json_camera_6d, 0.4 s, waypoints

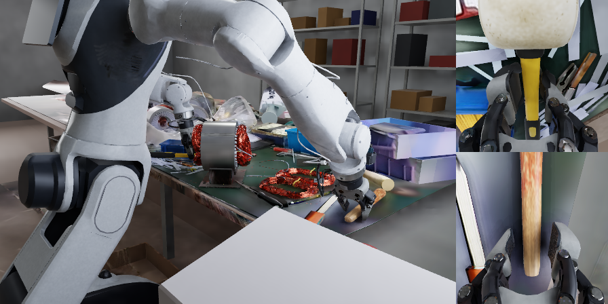R 327 148 979, 34 71 62, 79 15 -60, 48. L -136 14 1507, 20 96 18, -24 23 -94, 22. Camera 396, 0 -97 -24
{"right": {"position": [0.327, 0.148, 0.979], "rotation": [0.513, -0.693, 0.506, 0.789, 0.149, -0.596], "gripper": 0.048}, "left": {"position": [-0.136, 0.014, 1.507], "rotation": [0.949, -0.149, -0.277, -0.240, 0.229, -0.944], "gripper": 0.022}}

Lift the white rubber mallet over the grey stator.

{"right": {"position": [0.325, 0.095, 0.969], "rotation": [0.515, -0.691, 0.508, 0.789, 0.151, -0.595], "gripper": 0.048}, "left": {"position": [-0.129, -0.041, 1.491], "rotation": [0.950, -0.147, -0.276, -0.239, 0.228, -0.944], "gripper": 0.000}}
